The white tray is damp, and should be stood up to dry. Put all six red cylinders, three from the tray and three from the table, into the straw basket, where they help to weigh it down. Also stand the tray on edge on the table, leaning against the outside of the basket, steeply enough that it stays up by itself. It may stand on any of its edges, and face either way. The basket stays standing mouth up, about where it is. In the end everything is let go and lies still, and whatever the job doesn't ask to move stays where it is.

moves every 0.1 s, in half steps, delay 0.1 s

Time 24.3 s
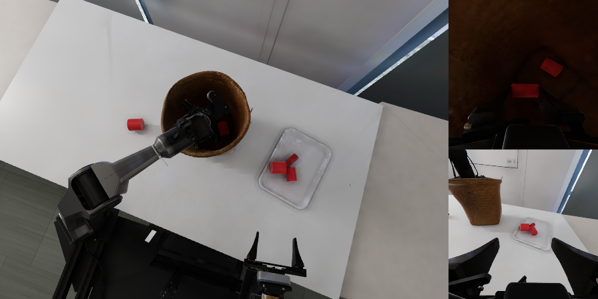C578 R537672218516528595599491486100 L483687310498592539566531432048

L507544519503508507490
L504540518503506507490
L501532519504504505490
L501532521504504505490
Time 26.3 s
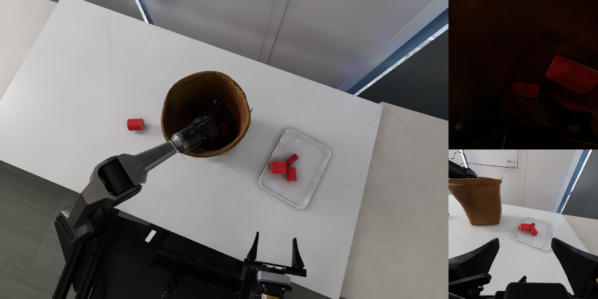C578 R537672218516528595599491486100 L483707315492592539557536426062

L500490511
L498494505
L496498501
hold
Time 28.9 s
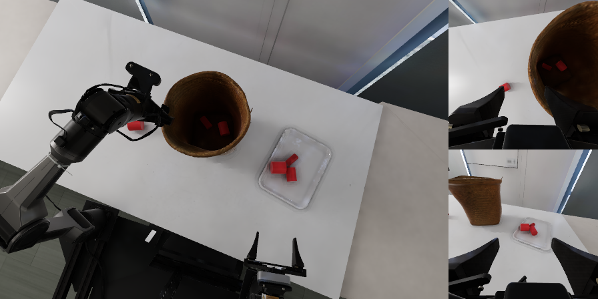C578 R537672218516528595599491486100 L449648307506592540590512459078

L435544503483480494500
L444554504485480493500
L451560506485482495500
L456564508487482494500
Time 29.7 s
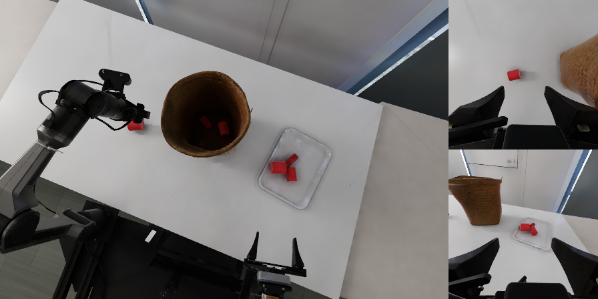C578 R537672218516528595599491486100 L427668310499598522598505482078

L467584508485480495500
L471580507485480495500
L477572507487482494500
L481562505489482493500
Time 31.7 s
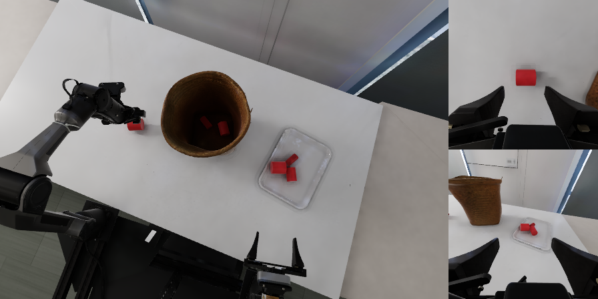C578 R537672218516528595599491486100 L416693312499600506600501502078

L504504499
hold
hold
hold
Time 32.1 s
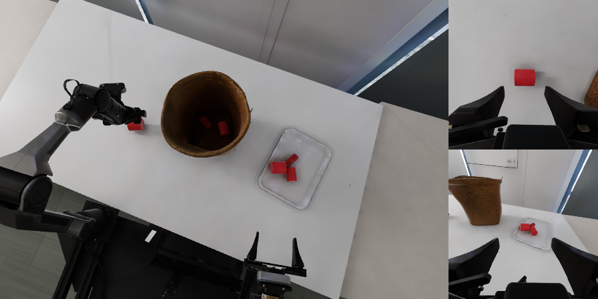C578 R537672218516528595599491486100 L416693311500600506600500504078

L501522502
L500540504
L500544504
L501540504
L501532504
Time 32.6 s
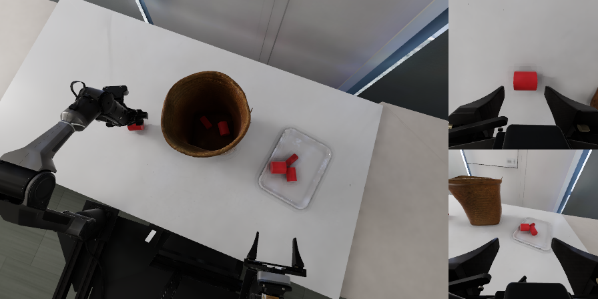C578 R537672218516528595599491486100 L416699312499600505600500504078

L501528504
L503522503
L503518503
L503516503
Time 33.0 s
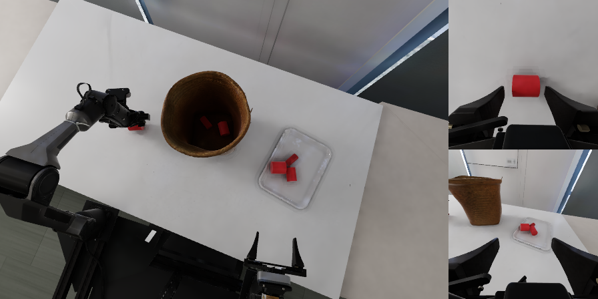C578 R537672218516528595599491486100 L416704312500600506600500505078

L503516501
L503516501
L503512501
L504508500
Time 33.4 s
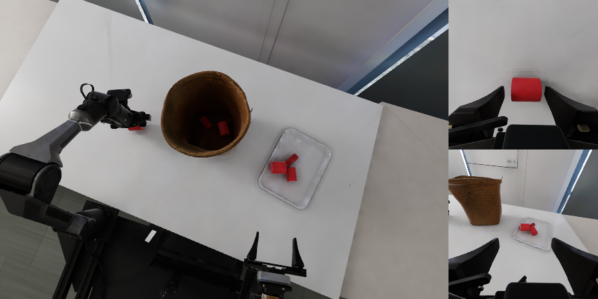C578 R537672218516528595599491486100 L416706312500600506600500505078

L504504499500500500460
L504502499500500500460
L502502499500500500471
L502500499500502500488
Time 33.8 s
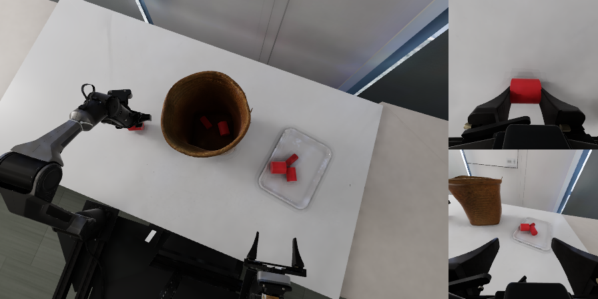C578 R537672218516528595599491486100 L416707313500600506600500505048

L502502499500502500488
L502500499500502500488
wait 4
L499472498
L501444497
L517404494503500497490
L531372491507500491490
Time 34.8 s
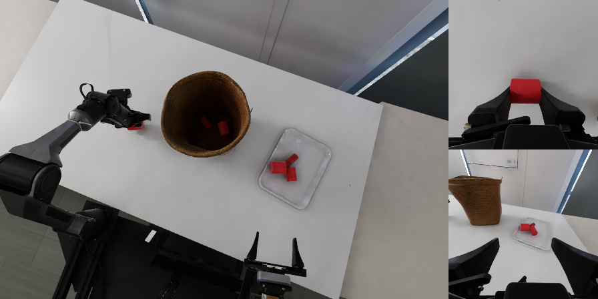C578 R537672218516528595599491486100 L417702312500600506600500505048

L546360485510502488490
L554360479511502485490
L559364476511500483490
L562366472513500482490
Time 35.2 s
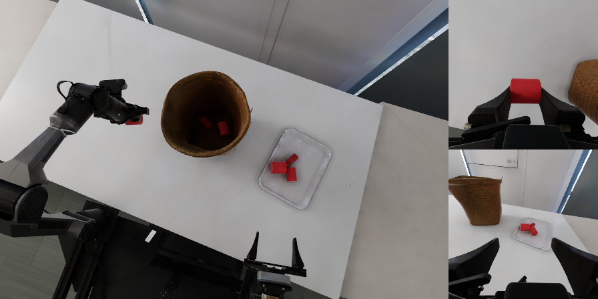C578 R537672218516528595599491486100 L425681311508599513600492503048

L565368469512500481490
L566370466514502480490
L575374465513502478490
L580378463513502478490
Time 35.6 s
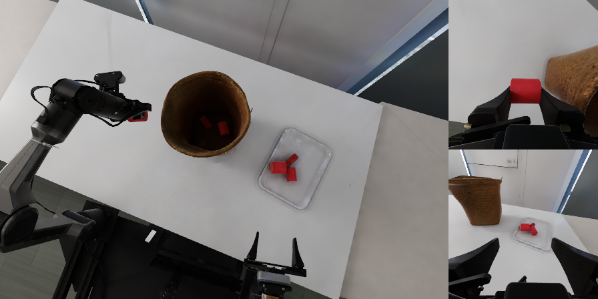C578 R537672218516528595599491486100 L435664307517597519598482501048

L580400468510502481490
L577420471508502482490
L574436474507502485490
L549456482505502490490
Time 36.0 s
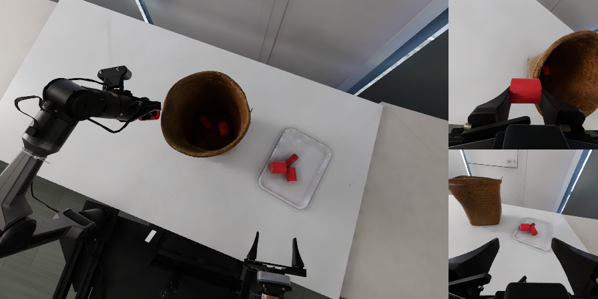C578 R537672218516528595599491486100 L450649303529592525596471497048

L554470484501502491490
L565484486497502493490
L578486486495502491490
L583502488493504494490
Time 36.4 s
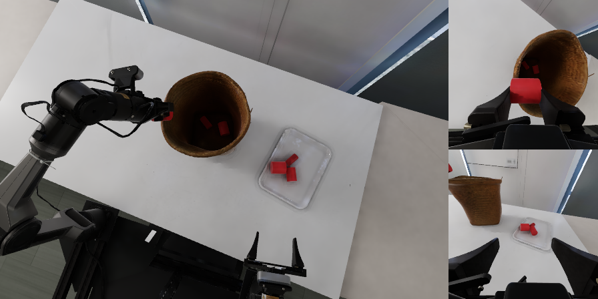C578 R537672218516528595599491486100 L459646302533591525594467496048

L582516490492504495490
L579526494490504497490
L552516495495502498490
L549520499495502498490
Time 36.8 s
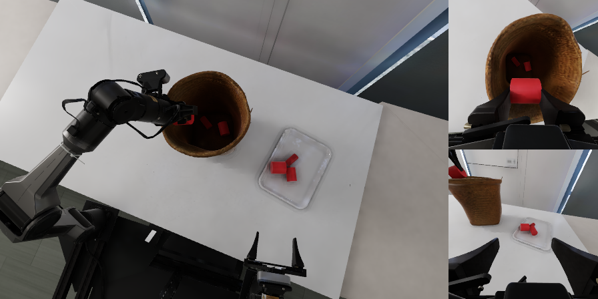C578 R537672218516528595599491486100 L473651300535592519594466494048

L554528501495502498490
L563538504492502497490
L548526503494502496490
L544532503494502496490
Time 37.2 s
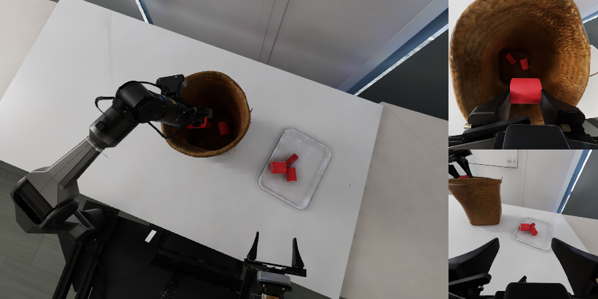C578 R537672218516528595599491486100 L481658300534593514594466494048

L546538504494502496490
L552550506492502497490
L538534505
L531540503495502498490
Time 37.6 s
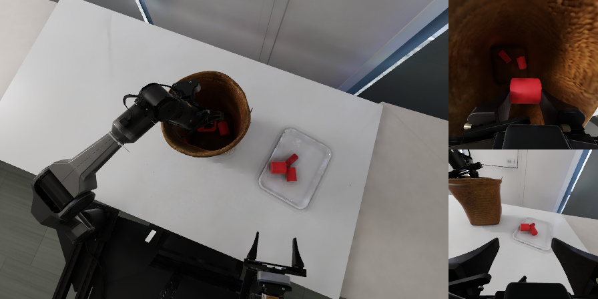C578 R537672218516528595599491486100 L487667300534594508594466495048

L529546502495502498490
L532560505493502498490
L522544502493502498490
L516552498491504499490
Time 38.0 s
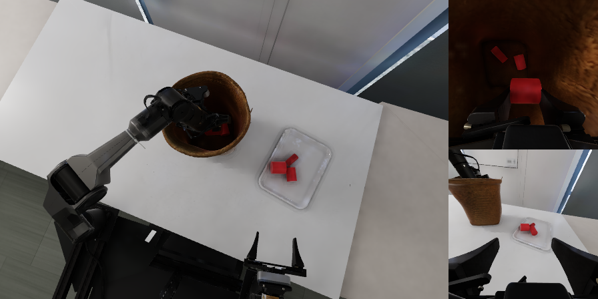C578 R537672218516528595599491486100 L492677300534594503594466496048

L513556495491504499490
L515570494489504500490
L510552498494502500490
L508548493494502500490
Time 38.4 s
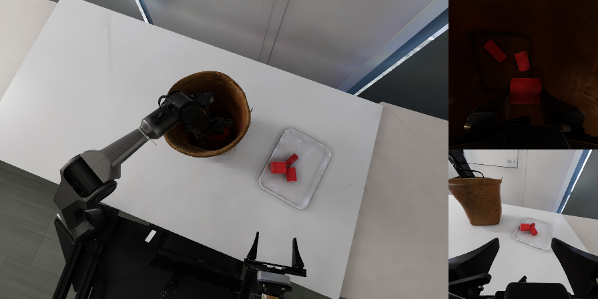C578 R537672218516528595599491486100 L493688299533594497594467497048

L509542490494502500490
L510540488494504500490
L508538488494504500490
L507524491
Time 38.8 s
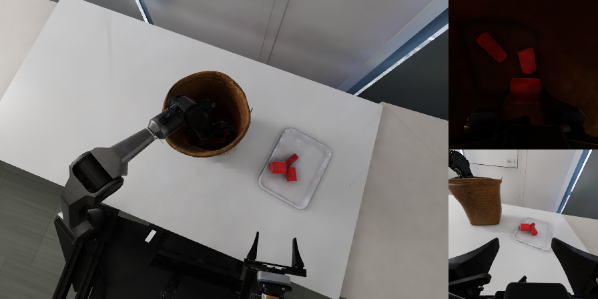C578 R537672218516528595599491486100 L494697297532594492595468499048

L507518491
L508514493499502498490
L508512493
L506510493497502499490
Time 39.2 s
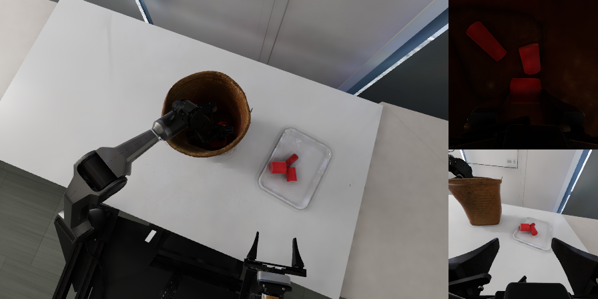C578 R537672218516528595599491486100 L495701295532594490595468499048

L506510493
L506508493
L504506494
L504504494500500500490
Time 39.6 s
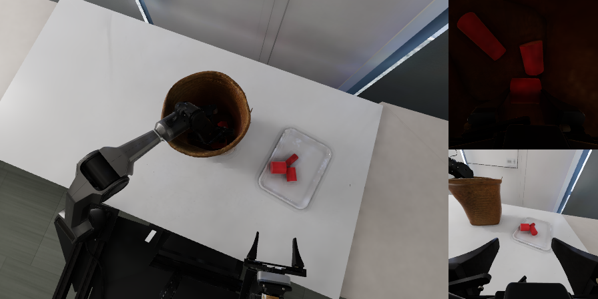C578 R537672218516528595599491486100 L495704294531594489595468499048

L505500496500500500515
L504496499499500498515
L504494500499500498510
L503494501
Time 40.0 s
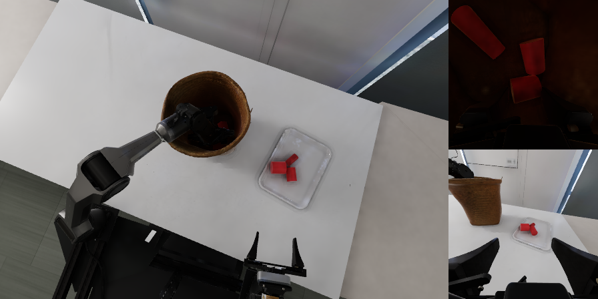C578 R537672218516528595599491486100 L495705293531594488595468499062

L503494501
L503494501
L503494501
L503494501
L500496500
hold
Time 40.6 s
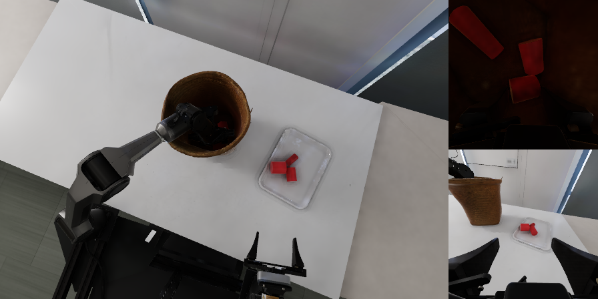C578 R537672218516528595599491486100 L496704294532594489595468499062

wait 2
L494474513506502500500
L490450525514504497500
R504498505495502504460 L488426530520506497500
R510496509489506506460 L487410533525508497500
R512492510488508509468 L486410526523508500500
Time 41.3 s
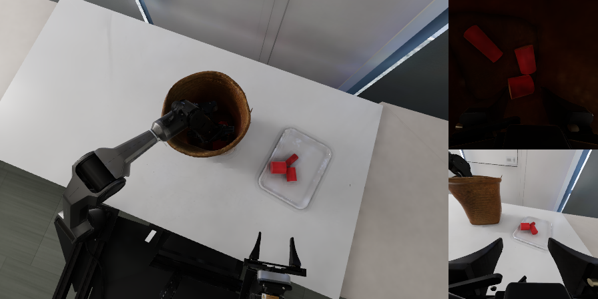C578 R537674218516532593599492485067 L496695297535594495594465495062

R515484518488510509488 L484410519523508500500
R518484525486510509500 L481410512526508501500
R520484531485512510500 L480408510526508501500
R516484524490508508500 L486432508520504501500
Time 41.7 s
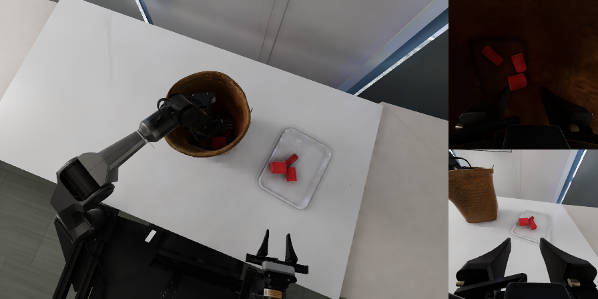C578 R539674220519542589598496481055 L494683299535593504593465488062

R517486528488508509500 L481434501520504501500
R518492532486510509500 L473430495522506500500
R521492539483512513500 L466420494524506502500
R516490530491510510500 L473442495520506503500
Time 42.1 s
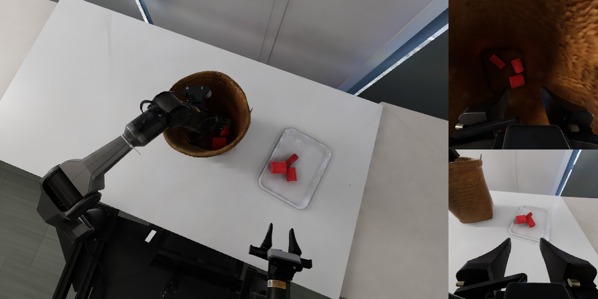C578 R542673224521551583597498477055 L491671300537592513592465482062

R515492535489510511500 L464448496519504504500
R519496540487512511500 L453448494521504505500
R525498548483512511500 L443438491524506506500
R518496536488510507500 L457452495519506504500
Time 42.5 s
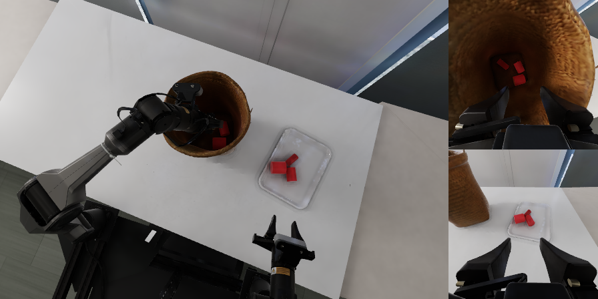C578 R544673230521560577596504471055 L486661299537590521592468477062

R520502535486510508500 L452456497520506503500
R521508539483512511500 L440460495521506505500
R523512549479512512500 L426454496526504505500
R518508536485510510500 L446462503522504502500
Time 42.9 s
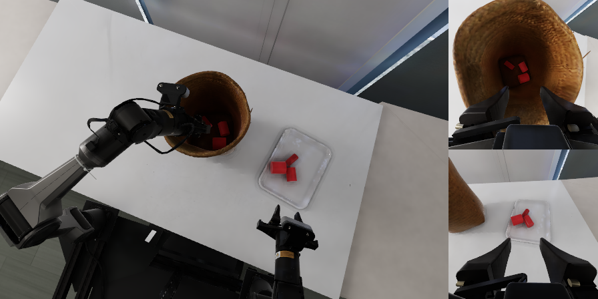C578 R547674237522567571594505465055 L478653296537589528591471471062

R520510537485512510500 L440470506522502502500
R522516541481514512500 L431478505523504504500
R526516552479518512500 L415480502524502506500
R520512537485514510500 L438482504520502503500
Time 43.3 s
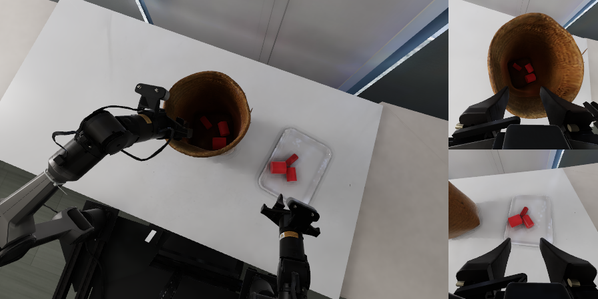C578 R550676244522576562591508459055 L467648295536586536591475467062

R520514537484514508500 L438488504520502503500
R523518543482512509500 L430494503521502505500
R526522552480516510500 L415498500524502506500
R520516537484512508500 L435498503521502505500
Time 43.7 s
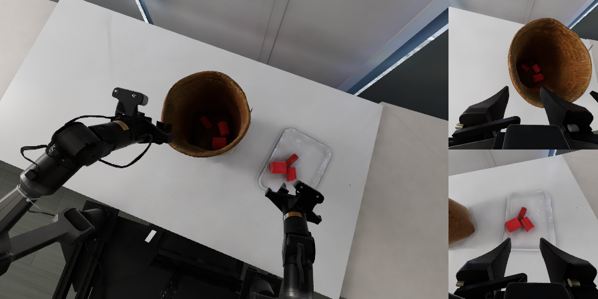C578 R553679253521583551587508451055 L454647294535583544591480465062

R519518540484514508500 L437500502521502505500
R521524545482516509500 L430502501524502506500
R525528555481520512500 L416504498526502507500
R519520538484516508500 L436502501522502507500
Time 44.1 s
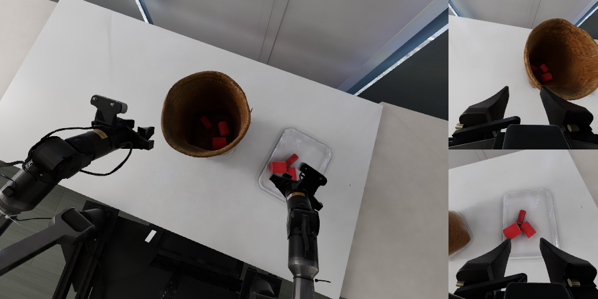C578 R556683260521588544583508445055 L444648292533580550592485463062

R518522536484516508500 L437504498522500507500
R520526542482518509500 L430506496524500508500
R522530552481520512500 L416508493527498509500
R515524535484514508500 L439504497522500509500
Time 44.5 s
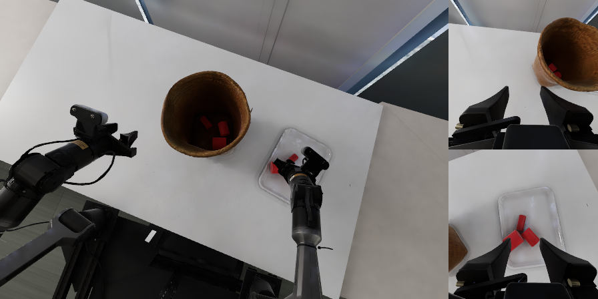C578 R559687268520592534578506437055 L432649290531575558592491462062

R514524527484514508500 L440504495522500509500
R516524524486514508500 L440504495522498509500
R516524524486516508500 L440506493525498510500
R514520520486514508500 L448506494521498509500
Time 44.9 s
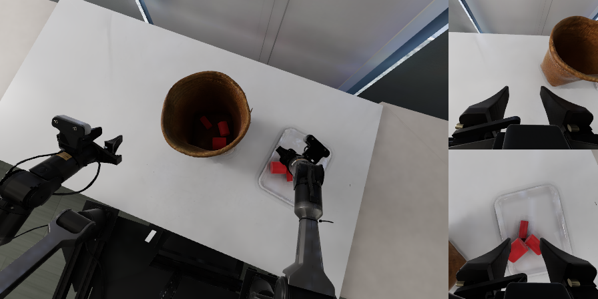C578 R561691274518595525573504432055 L422651288528570566593498463062

R511514511489512506500 L463502497517500506500
R508512505491510505500 L470500499515500507500
R509510501491508504500 L476500498515500505500
R508510499493508503500 L478500498512498504500
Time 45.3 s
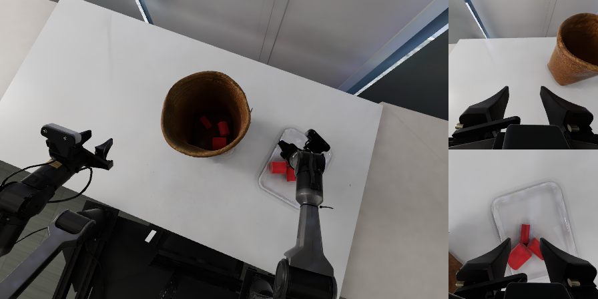C578 R562694277517597520569503428055 L416652287524566571593505464062

R508508499493508503500 L478500500512498504500
R508506499493508503500 L480500499510498505500
R508506499493506503500 L481500501510498505500
R506506498493506503500 L481500501510498505500
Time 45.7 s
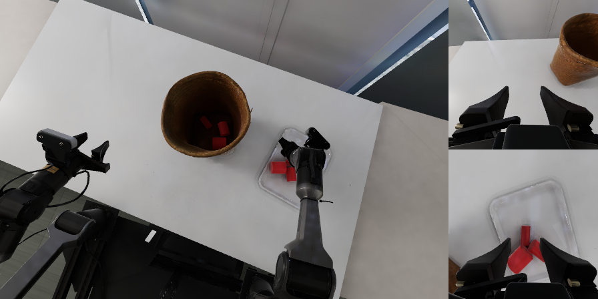C578 R562696279516597517567502426055 L413653286523563574594507465062

R505506496494506502500 L484500502510500505500
R505504496496506501500 L490498502508500503500
R505500496 L495496504505500502500
R505498496 L498496505
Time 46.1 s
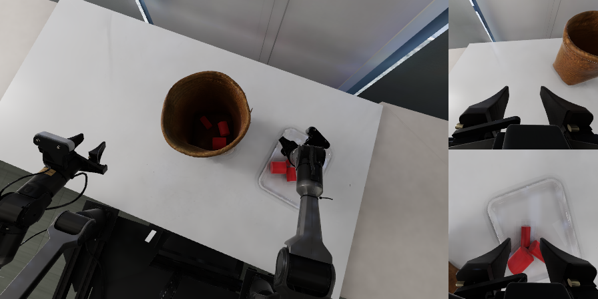C578 R562697279516598515566501425055 L410653285521562576593510466062

R504498494 L498496505
R504498494 L500496504
R505498496 L500496504
R503498497 L499498503
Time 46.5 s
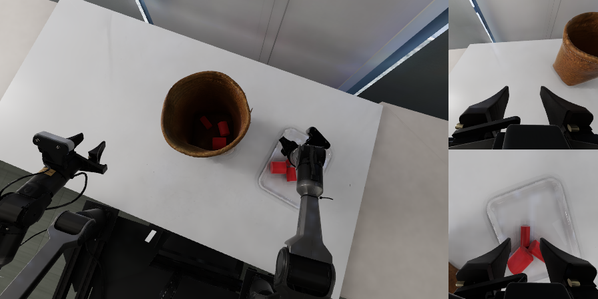C578 R562697279515598514565501424055 L410653285521561576594510466062

hold
hold
hold
R501522502
R501538504498502501500
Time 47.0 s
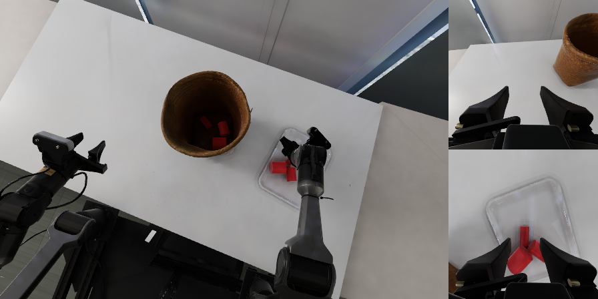C578 R563696278515598514565500424055 L410652286521561577594510466062

R501542502
R501542504
R504536505
R504532505
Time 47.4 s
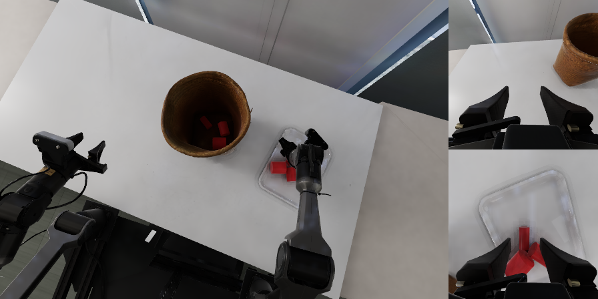C578 R563703278515598511564499423055 L410652286521561577594510466062

R503528503502500499500
R503524503
R503524503
R503524503
